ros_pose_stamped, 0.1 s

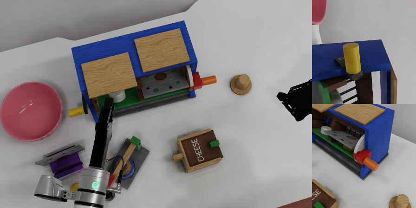R 340 -268 173, 51 43 -74, 65 -76 0, 0. L 431 89 175, 90 -44 -3, 2 -2 100, 23. Camera 179 64 947, 28 -9 -96, -30 -95 0
right_pose: {position: {x: 0.3397, y: -0.2679, z: 0.1727}, orientation: {x: -0.876, y: -0.321, z: -0.337, w: 0.124}}
right_gripper: {position: 0.0000}
left_pose: {position: {x: 0.4306, y: 0.0893, z: 0.1747}, orientation: {x: 0.612, y: 0.376, z: 0.370, w: 0.589}}
left_gripper: {position: 0.0234}

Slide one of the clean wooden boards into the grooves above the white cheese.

left_pose: {position: {x: 0.4349, y: 0.0869, z: 0.1738}, orientation: {x: 0.612, y: 0.377, z: 0.368, w: 0.590}}
left_gripper: {position: 0.0240}
